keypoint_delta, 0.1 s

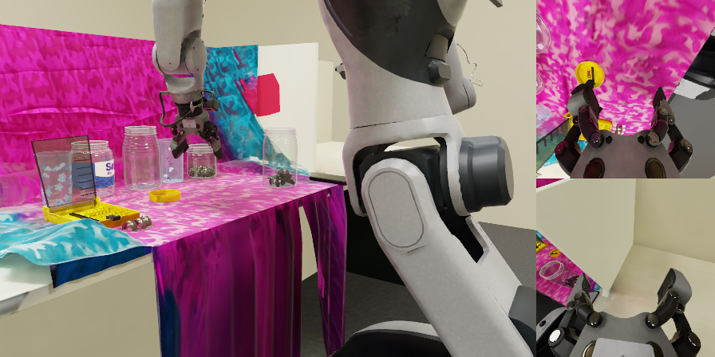R 237 -66 1646, -93 28 23, 25 3 97, 121. L -165 156 1118, 11 94 34, 96 0 -29, 93. Camera 274, 0 19 98, 100 0 0

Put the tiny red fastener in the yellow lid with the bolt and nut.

L505498494529496501475496515
